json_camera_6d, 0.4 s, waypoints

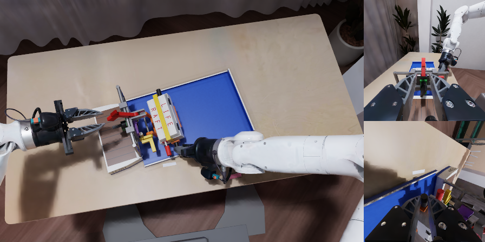R -8 82 953, -70 2 71, -71 1 -70, 14. L -222 1 813, 92 -20 34, 31 90 -30, 25. Camera 999, 0 -32 -95
{"right": {"position": [-0.008, 0.082, 0.953], "rotation": [0.021, 1.000, -0.011, -0.711, 0.007, -0.703], "gripper": 0.014}, "left": {"position": [-0.222, 0.001, 0.813], "rotation": [0.245, -0.384, -0.890, 0.307, 0.902, -0.304], "gripper": 0.025}}

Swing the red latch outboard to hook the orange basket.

{"right": {"position": [-0.005, 0.075, 0.934], "rotation": [0.008, 1.000, -0.030, -0.681, -0.017, -0.732], "gripper": 0.000}, "left": {"position": [-0.222, 0.000, 0.813], "rotation": [0.247, -0.384, -0.890, 0.307, 0.902, -0.305], "gripper": 0.024}}
